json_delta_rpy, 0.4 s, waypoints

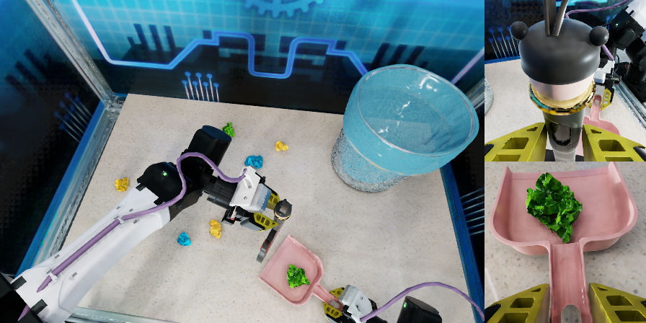R 189 -216 33, 42 70 -57, 83 -55 -6, 25. L 317 -46 259, -23 -93 -30, -97 24 -1, 23. Camera 174 -8 763, 45 7 -89, 13 -99 -1

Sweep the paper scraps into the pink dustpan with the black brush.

{"right": {"position": {"x": 9.4, "y": 13.3, "z": 18.4}, "rotation": {"roll": 2.9, "pitch": -3.7, "yaw": 2.3}, "grip": 0.00}, "left": {"position": {"x": 3.7, "y": 20.2, "z": 8.2}, "rotation": {"roll": 1.6, "pitch": 1.8, "yaw": 6.1}, "grip": 0.00}}
